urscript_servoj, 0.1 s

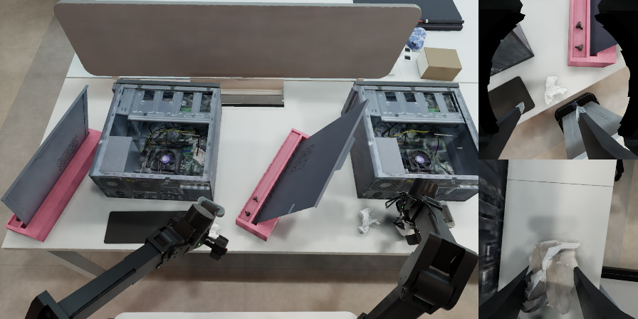R joints -30 109 68 -31 18 54, 324 -546 22, 10 -41 -91, -99 -8 -7, 58. L joints -41 86 57 -35 -5 -10, 275 86 103, 39 -24 -89, -50 -86 1, 85. Camera -4 -2 999, 50 -1 -86, 0 -100 1
servoj([-0.5227, 1.9053, 1.1955, -0.5382, 0.3135, 0.9468]) # right
rq_move(85) # right
servoj([-0.7198, 1.4928, 0.9983, -0.6137, -0.0871, -0.1691]) # left
rq_move(9) # left

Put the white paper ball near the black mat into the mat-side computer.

servoj([-0.5227, 1.9040, 1.1955, -0.5391, 0.3135, 0.9468]) # right
rq_move(204) # right
servoj([-0.7354, 1.4968, 0.9735, -0.5953, -0.0721, -0.1352]) # left
rq_move(7) # left
